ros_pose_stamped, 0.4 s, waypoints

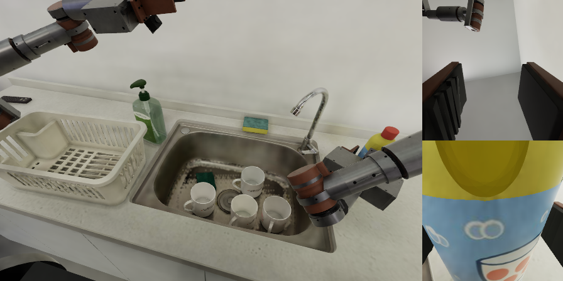R 597 -295 143, 80 -57 -18, -58 -82 0, 72. L 556 199 480, -8 -99 11, 97 -6 25, 34. Base. Head 15 42. Camera 148 22 536, 71 19 -68, 25 -97 0
right_pose: {position: {x: 0.5974, y: -0.2946, z: 0.1426}, orientation: {x: 0.733, y: -0.231, z: 0.610, w: 0.195}}
right_gripper: {position: 0.0720}
left_pose: {position: {x: 0.5555, y: 0.1994, z: 0.4801}, orientation: {x: 0.545, y: 0.386, z: -0.481, w: 0.569}}
left_gripper: {position: 0.0342}
base: {forward: 0.0000, left: 0.0000, turn_left: 0.000}
head: {pan: 0.261, tilt: 0.734}

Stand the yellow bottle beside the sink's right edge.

right_pose: {position: {x: 0.5917, y: -0.2904, z: 0.1528}, orientation: {x: 0.730, y: -0.232, z: 0.612, w: 0.196}}
left_pose: {position: {x: 0.5554, y: 0.1994, z: 0.4801}, orientation: {x: 0.545, y: 0.386, z: -0.481, w: 0.569}}
left_gripper: {position: 0.0336}
head: {pan: 0.260, tilt: 0.732}
